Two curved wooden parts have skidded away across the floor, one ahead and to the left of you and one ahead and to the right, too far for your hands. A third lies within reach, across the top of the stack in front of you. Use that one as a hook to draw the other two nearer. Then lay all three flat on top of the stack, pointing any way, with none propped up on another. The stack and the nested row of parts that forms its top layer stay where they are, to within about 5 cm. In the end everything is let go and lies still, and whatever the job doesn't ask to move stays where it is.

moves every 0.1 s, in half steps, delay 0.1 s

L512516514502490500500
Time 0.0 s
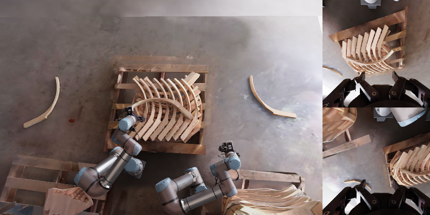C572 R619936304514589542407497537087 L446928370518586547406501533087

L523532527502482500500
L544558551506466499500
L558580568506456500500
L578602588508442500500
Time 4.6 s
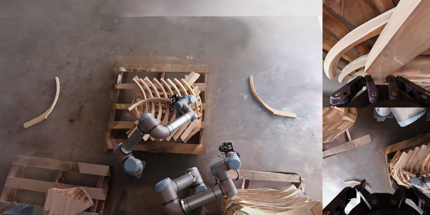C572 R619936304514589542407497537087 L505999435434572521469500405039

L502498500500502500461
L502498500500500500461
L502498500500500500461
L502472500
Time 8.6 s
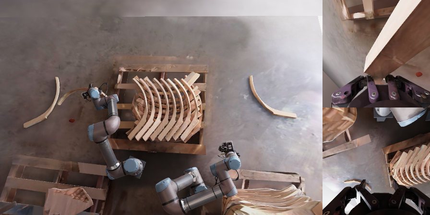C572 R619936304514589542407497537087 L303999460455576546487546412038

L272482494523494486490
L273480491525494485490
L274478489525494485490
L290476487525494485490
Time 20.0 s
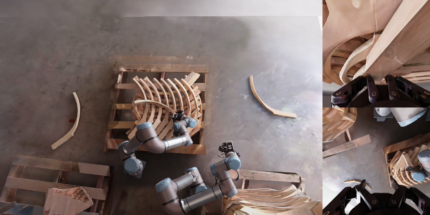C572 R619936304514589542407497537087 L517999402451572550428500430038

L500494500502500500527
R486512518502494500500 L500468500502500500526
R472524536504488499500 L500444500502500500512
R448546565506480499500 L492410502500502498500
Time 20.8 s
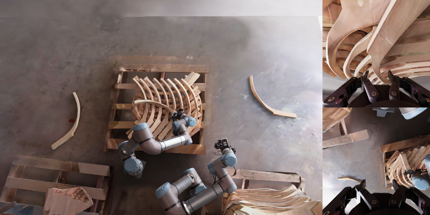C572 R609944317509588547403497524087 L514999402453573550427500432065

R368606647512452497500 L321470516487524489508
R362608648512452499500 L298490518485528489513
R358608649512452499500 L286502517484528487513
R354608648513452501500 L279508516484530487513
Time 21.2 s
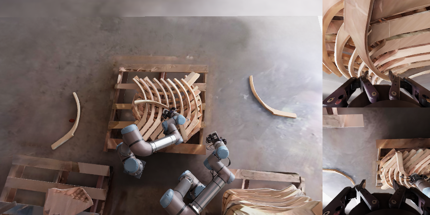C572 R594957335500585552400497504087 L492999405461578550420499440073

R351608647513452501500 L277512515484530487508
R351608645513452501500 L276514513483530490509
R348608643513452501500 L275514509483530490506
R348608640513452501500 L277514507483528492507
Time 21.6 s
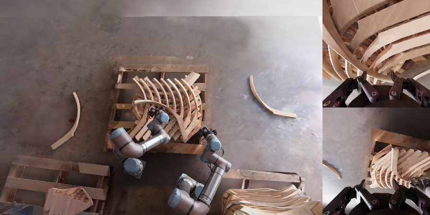C572 R577969353489582556401497484087 L466999407471583548413499450082

R345608638513452503500 L276516503483528492505
R343606637513452503500 L275516501483528492505
R343604637513452503500 L275516499483528492500
R340604635513452503500 L276518495484528494500
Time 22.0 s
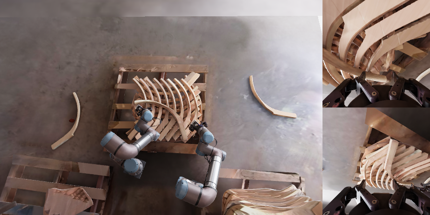C572 R559982369477579556406498465087 L439999408479587544408498461086

R340606633513454503500 L275518493484526494500
R339604631514454505500 L275518491484526496500
R338604627512454505500 L274522489484526496500
R346598617512456505500 L276522488484526496500
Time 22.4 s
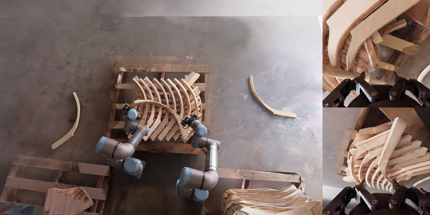C572 R540995385465576555415499447087 L412999407486591540404498471087

R356592608510460506500 L276520488484526496500
R378576590509466504500 L276522486484526496500
R397564575507472502500 L275524484484524496500
R428544551505480503500 L275530483484524496500
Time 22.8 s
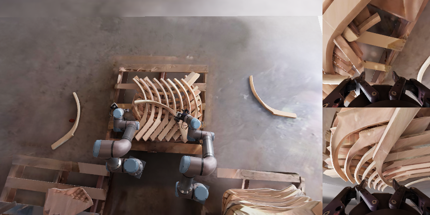C572 R523999398455573551425499434087 L385999406492594534402498482087

R454528532502488501500 L274532481484524496500
R476514518502492501500 L276538478483524496500
R488506509 L277542476483526498500
R495502505 L279546473483526498500
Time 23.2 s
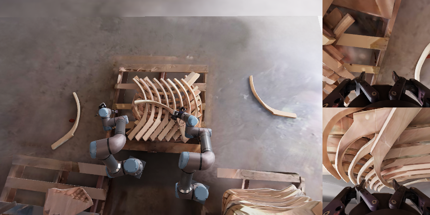C572 R518999402452572550428500430087 L358999404496596528400498492087

L280550471483526498500
L281556467483526498500
L283560464483524498500
L284564462484524500500
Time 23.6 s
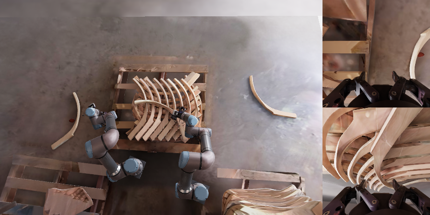C572 R518999402451572549429500430087 L332999401500598522400499503087

L286568459484524500500
L287574457484524500500
L288578454484524500500
L291582450482524502500
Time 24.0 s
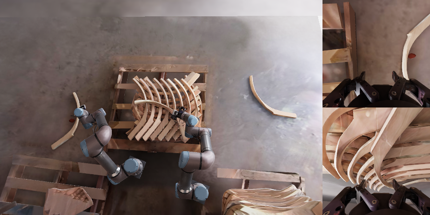C572 R518999402451572550429500430087 L306999396501599515401499513087

L293586449482524502500
L297590446482524502500
L301592445484524502500
L316588448484522502500
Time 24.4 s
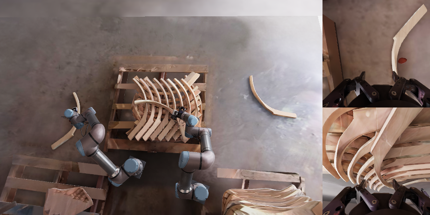C572 R518999402451572550429500430087 L282999391501600507403500523087

L328584448486522501500
L357570456488518503500
L382560464490514502500
L419542473492510502500
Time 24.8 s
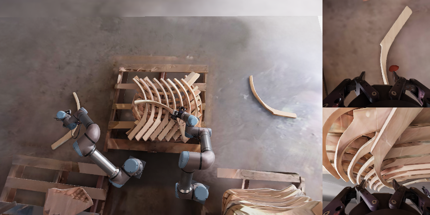C572 R518999402451572550429500430087 L262999385501600502405500532087

L449526484496506501500
L471514491
L486508495
L493504496
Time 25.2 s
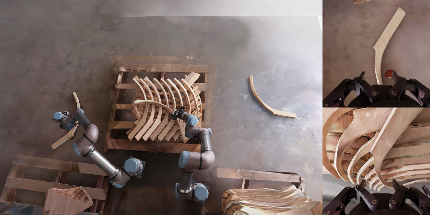C572 R518999402451572550429500430087 L256999383501600500406501534087

L497502497
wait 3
R498524500 L499524496
R499546502500502500500 L500548494
R499578504500504500500 L500580492
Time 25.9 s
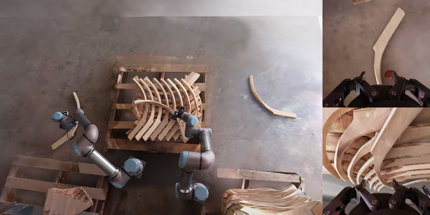C572 R518999402451572550429500430087 L256999383501600500406500534087

R499606504 L501606489
R499612504500506498500 L503614489
R499610504 L504612491
R499596502500504498491 L502598493498498500492
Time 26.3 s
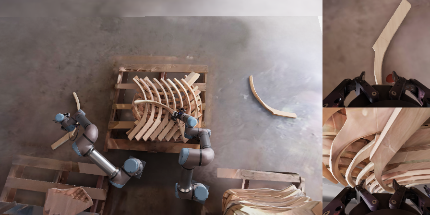C572 R518999403452572551427500431087 L256999382501600500406500534087

R499582502500502500491 L501584496498498500492
R498558500500500500460 L500556498498498500460
R500538498498500500460 L500534500500500500460
R500522498498500500460 L500518500500500500460
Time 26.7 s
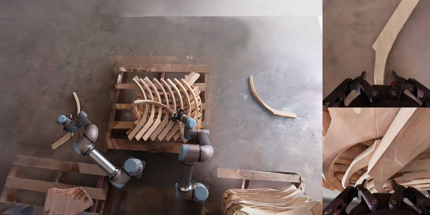C572 R518999403453572551427500432078 L256999381501600499406501534079

R500510498500500500460 L500506500500500500460
R501504498500500500460 L500502500500500500460
R501502498500500500460 L500498502500500500460
R501502498500500500460 L500500500500500500460
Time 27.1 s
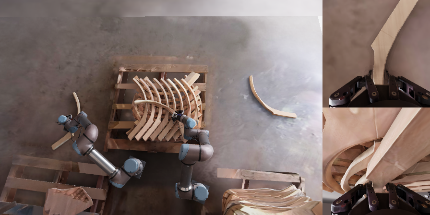C572 R518999403453572551427500432040 L256999381500600500406501534042

R502502500500500500460 L500500500500500500460
R502502500500500500462 L500500500500500500463
R502502500500500500462 L500500500500500500463
R502476500500500500462 L500474500500500500463
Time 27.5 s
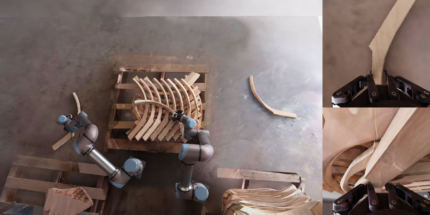C572 R518999402453572551427500432038 L256999381500600499406501534037

R502450500 L500446500
R516416500500502498490 L514408505500502500490
R529386501 L524374513500504502490
R576380497501508496490 L562358532500512502490
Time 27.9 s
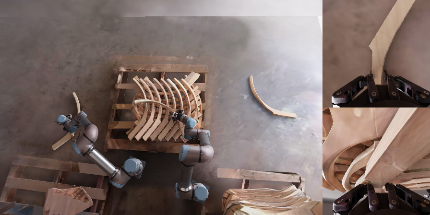C572 R519999402453572551427500432038 L257999381501600499406501534037

R618382495502512491490 L601354549500518502490
R659392491503516489490 L634356563500524502490
R687400488505518486490 L656360572500528500490
R701406486505520486490 L668364577500530500490
